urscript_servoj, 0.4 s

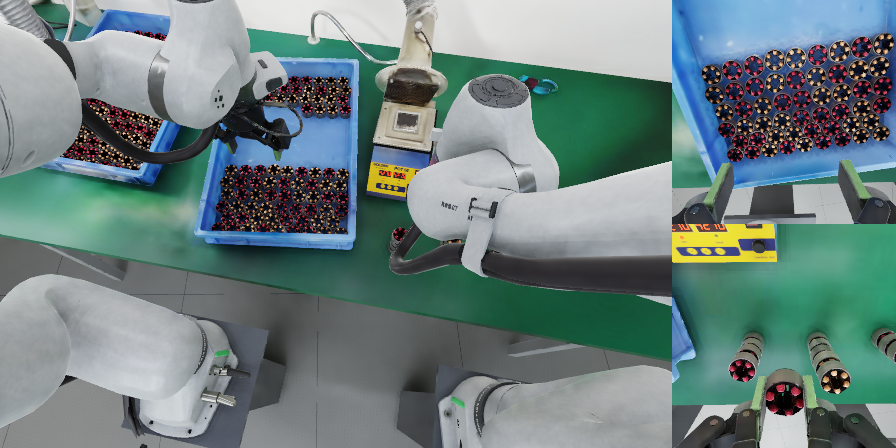R joints 28 -17 -1 -156 -1 139 28, 342 -138 159, -2 -2 -100, 3 -100 2, 34. L joints -7 -20 -2 -152 -1 132 -7, 395 241 204, 0 0 -100, 1 -100 0, 91. Camera -2 -3 831, 40 8 -91, 19 -98 0
servoj([0.4803, -0.2891, -0.0138, -2.7277, -0.0188, 2.4195, 0.4803]) # right
rq_move(160) # right
servoj([-0.1153, -0.3473, -0.0418, -2.6485, -0.0167, 2.3057, -0.1202]) # left
rq_move(0) # left

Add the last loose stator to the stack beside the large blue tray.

servoj([0.5265, -0.2955, 0.0390, -2.7374, 0.0238, 2.4384, 0.5679]) # right
rq_move(255) # right
rq_move(1) # left
